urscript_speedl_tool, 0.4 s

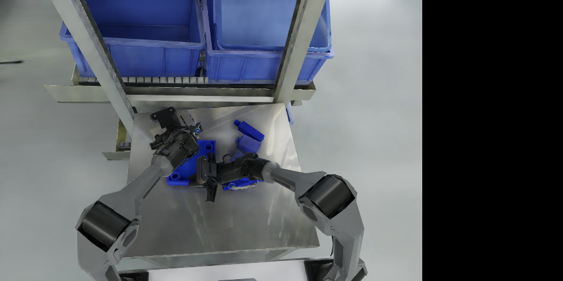R -75 819 308, -81 58 1, -2 -1 -100, 6. L -137 741 442, -26 77 58, -92 0 -40, 62. Camera 849, -2 87 49, 100 2 0

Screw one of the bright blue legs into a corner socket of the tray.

speedl(in_tool([0.007, 0.002, 0.002, 0.00, 0.02, 0.01]), a=5) # right
rq_move(255) # right
speedl(in_tool([0.000, 0.001, 0.001, -0.01, 0.00, 0.01]), a=5) # left
rq_move(83) # left
